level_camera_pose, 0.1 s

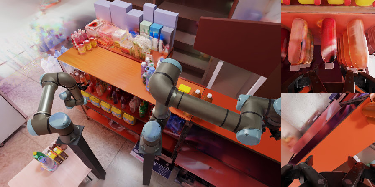R 663 787 406, 38 91 18, -26 -9 96, 88. L -615 1359 1247, 48 31 82, -86 0 50, 60. Camera 1541, 0 77 63, 100 0 0
R666697352538591518474491596088 L346840562548531582414500550060

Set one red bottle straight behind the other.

R666697352538591518475491596088 L348840565548531582414500550060
